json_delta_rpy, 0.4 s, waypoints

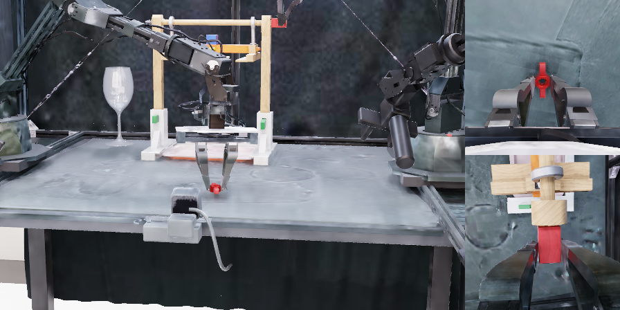R 212 -129 325, 5 34 -94, 100 -4 4, 19. L -161 -31 23, 0 3 -100, -25 97 3, 20. Camera -1398 -212 321, 97 12 -19, 12 -99 1

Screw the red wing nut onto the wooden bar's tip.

{"right": {"position": {"x": -1.0, "y": 6.9, "z": 1.1}, "rotation": {"roll": 1.3, "pitch": -0.1, "yaw": 0.2}, "grip": 0.00}, "left": {"position": {"x": 44.9, "y": 55.5, "z": 88.8}, "rotation": {"roll": -5.8, "pitch": 19.0, "yaw": 17.0}, "grip": 0.00}}
